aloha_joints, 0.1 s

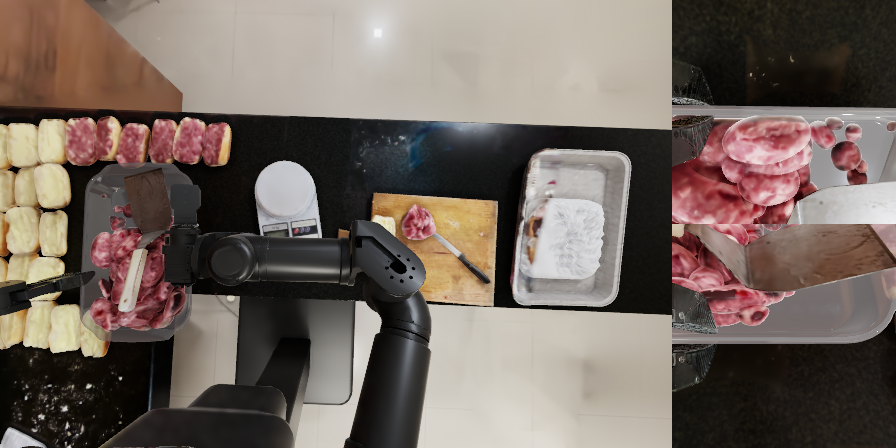R joints -67 -16 86 -108 -149 1 -69, 312 177 88, 6 41 -91, 5 -91 -41, 7. L joints -90 116 -99 -115 107 66 -6, 224 421 86, 22 -42 -88, 6 -89 44, 7. Camera 336 -182 803, 5 1 -100, 4 -100 0
[-1.574, 2.030, -1.720, -2.013, 1.861, 1.153, -0.113, 0.07, -1.161, -0.278, 1.495, -1.893, -2.596, 0.015, -1.212, 0.07]

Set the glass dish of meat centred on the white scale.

[-1.583, 2.036, -1.684, -2.023, 1.917, 1.170, -0.066, 0.00, -1.207, -0.300, 1.487, -1.917, -2.621, 0.013, -1.204, 0.00]
